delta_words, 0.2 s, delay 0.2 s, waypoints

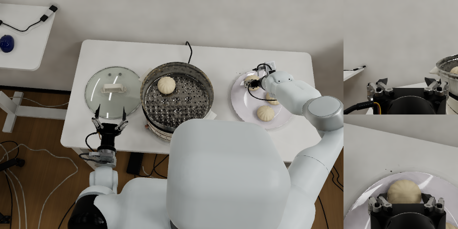R 395 1285 715, -9 86 49, 98 0 19, 80. L -229 1081 494, 2 5 100, 98 19 -3, 90. Camera 1309, 0 92 39, 100 0 0

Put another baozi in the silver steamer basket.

R right 3 near 1 cw 1 close 5
